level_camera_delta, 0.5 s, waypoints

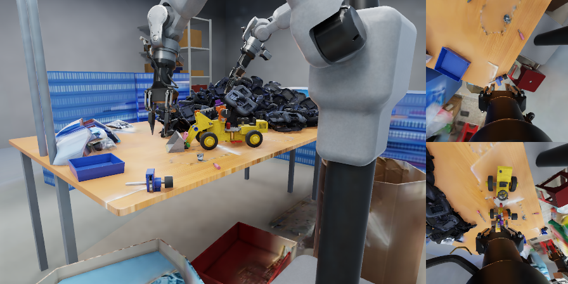R 58 58 1213, -51 85 -11, 23 2 -97, 16. L -147 141 737, -6 96 -28, 96 -2 -28, 36. Camera 295, 0 23 97, 100 0 0

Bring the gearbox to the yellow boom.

R500500500500500500499 L484572444503449503501
